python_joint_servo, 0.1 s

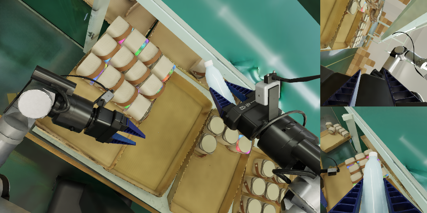R joints -99 -56 31 -108 -83 86 -58, 438 -2 532, 58 54 -60, 70 -71 4, 42. L joints -10 51 6 -113 130 79 41, 272 103 344, -1 -99 -17, 46 -15 88, 49. Camera 211 297 1003, 24 -32 -92, 27 -88 38
right.servo_j([-1.723, -0.983, 0.542, -1.885, -1.455, 1.497, -1.005])
right.gripper.move(0.042)
left.servo_j([-0.175, 0.882, 0.113, -1.972, 2.276, 1.373, 0.717])
left.gripper.move(0.049)

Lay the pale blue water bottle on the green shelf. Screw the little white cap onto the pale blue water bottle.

right.servo_j([-1.764, -0.961, 0.566, -1.826, -1.424, 1.518, -0.988])
right.gripper.move(0.025)
left.gripper.move(0.050)
